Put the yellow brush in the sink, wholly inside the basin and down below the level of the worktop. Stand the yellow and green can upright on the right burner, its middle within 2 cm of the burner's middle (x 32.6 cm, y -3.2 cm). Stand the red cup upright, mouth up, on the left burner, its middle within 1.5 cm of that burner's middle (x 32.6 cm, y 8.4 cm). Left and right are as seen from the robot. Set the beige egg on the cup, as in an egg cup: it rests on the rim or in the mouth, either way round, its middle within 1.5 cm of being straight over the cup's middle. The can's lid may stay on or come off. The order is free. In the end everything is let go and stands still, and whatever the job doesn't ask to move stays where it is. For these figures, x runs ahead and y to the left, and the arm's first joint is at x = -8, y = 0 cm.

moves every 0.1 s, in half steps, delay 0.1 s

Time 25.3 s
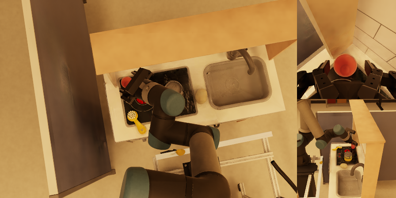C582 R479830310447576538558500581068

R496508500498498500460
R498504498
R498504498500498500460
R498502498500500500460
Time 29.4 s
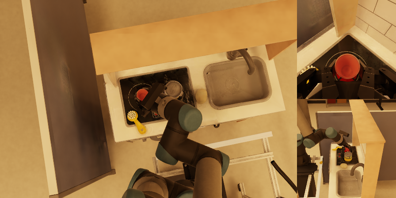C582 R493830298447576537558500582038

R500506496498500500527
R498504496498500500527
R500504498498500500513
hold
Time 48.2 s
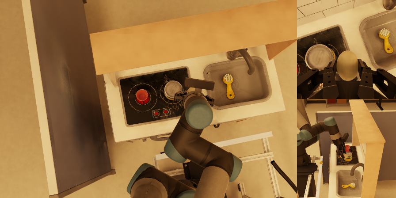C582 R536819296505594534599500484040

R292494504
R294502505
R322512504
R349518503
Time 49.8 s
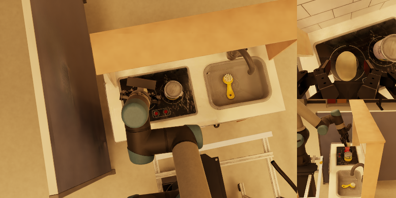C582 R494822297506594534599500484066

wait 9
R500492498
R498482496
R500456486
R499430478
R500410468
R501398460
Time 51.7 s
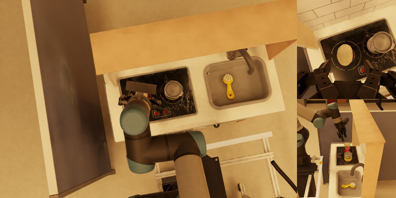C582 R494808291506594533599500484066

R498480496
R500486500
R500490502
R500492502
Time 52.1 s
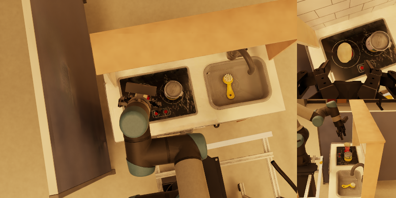C582 R494805289506594533599500484066

R500494502
R500496502
hold
hold
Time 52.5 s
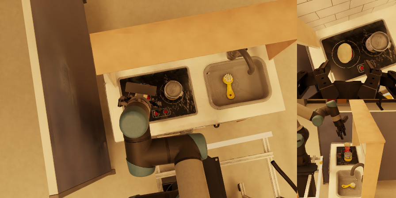C582 R494804290506594534599500484066

hold
hold
hold
hold
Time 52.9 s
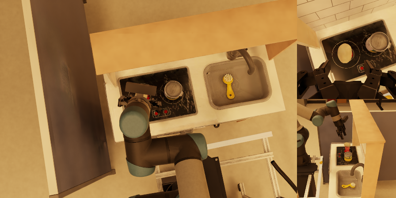C582 R494804290506594534599500484066

hold
hold
hold
hold
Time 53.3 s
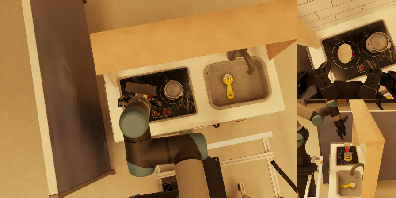C582 R494804290506594534599500484066

hold
hold
hold
hold
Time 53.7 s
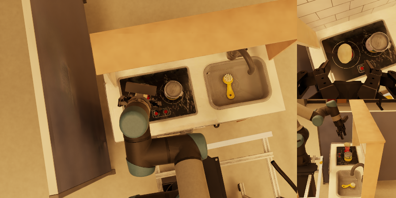C582 R494804290506594534599500484066

done
